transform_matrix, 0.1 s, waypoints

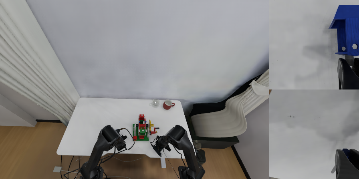R 241 -220 44, 28 -35 -89, 78 63 0, 10. L 265 191 63, 46 22 -86, 44 -90 1, 11. Camera -63 62 1103, 66 -1 -75, 1 -100 2
right matrix: -0.563 0.776 0.284 0.241 0.692 0.630 -0.351 -0.220 -0.452 -0.001 -0.892 0.044; gripper: 0.010
left matrix: 0.770 0.442 0.459 0.265 0.386 -0.897 0.217 0.191 0.508 0.010 -0.861 0.063; gripper: 0.011

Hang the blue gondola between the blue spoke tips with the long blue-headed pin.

right matrix: -0.552 0.787 0.276 0.238 0.703 0.617 -0.354 -0.223 -0.449 -0.002 -0.894 0.052; gripper: 0.000
left matrix: 0.772 0.457 0.442 0.260 0.396 -0.889 0.228 0.192 0.497 -0.001 -0.868 0.067; gripper: 0.000
